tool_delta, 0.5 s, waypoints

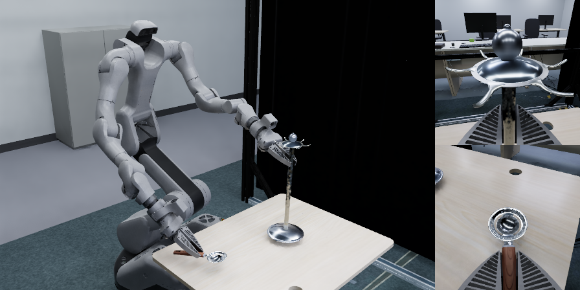R -72 910 1350, 68 70 -22, -31 0 -95, 21. L 282 630 1537, 51 34 -79, -84 0 -54, 18. Base. Camera 970, 0 34 94, 100 0 0

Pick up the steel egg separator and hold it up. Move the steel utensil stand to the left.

R500492499503499503479 L498493499502500499482 B500500500
